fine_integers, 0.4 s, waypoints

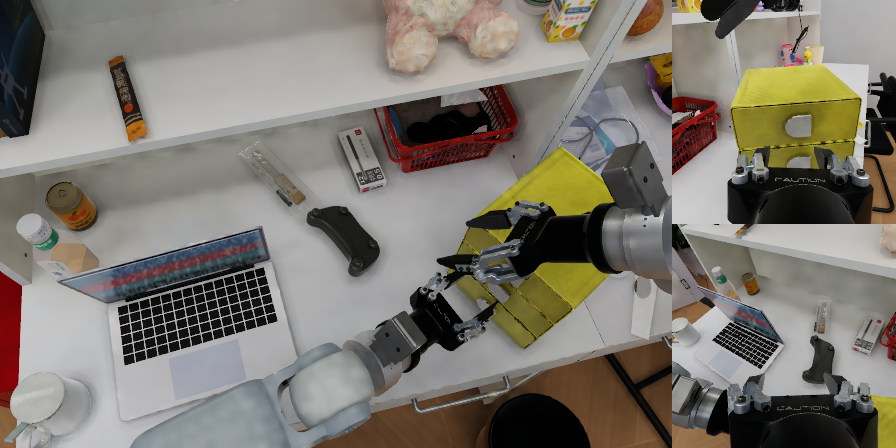R 420 -132 328, 44 55 -71, 64 -75 -19, 74. L 400 -192 184, 39 -84 -37, -91 -40 -6, 56. Camera 175 73 922, 45 -10 -89, -21 -98 0
41992,-13166,32831,-24394,-7957,-8855,7373,40036,-19205,18358,18269,-12529,12919,5578

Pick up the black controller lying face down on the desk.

44724,-10803,36164,-21605,-7116,-9853,8016,43660,-16185,17842,17206,-16288,11998,5622
